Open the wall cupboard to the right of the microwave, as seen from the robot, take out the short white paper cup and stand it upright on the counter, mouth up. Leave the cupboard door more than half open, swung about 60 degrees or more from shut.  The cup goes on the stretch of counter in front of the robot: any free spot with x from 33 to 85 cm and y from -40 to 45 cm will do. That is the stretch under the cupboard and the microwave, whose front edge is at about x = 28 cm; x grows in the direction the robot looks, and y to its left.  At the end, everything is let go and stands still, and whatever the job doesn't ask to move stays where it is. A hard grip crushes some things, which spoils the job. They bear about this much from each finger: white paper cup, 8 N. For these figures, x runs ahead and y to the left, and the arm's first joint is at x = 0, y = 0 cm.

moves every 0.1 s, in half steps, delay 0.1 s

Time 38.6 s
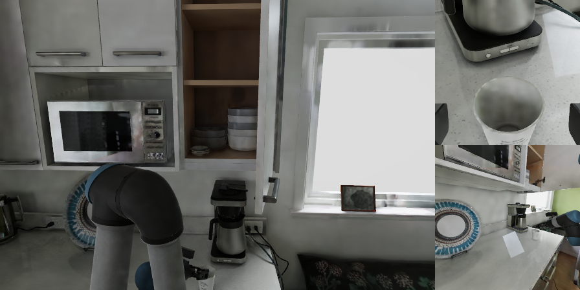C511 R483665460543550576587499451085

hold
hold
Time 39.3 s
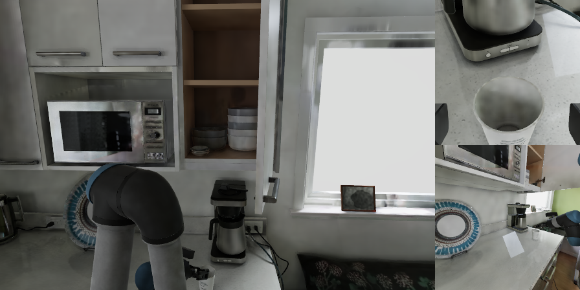C511 R483665460543550575587499451085

done
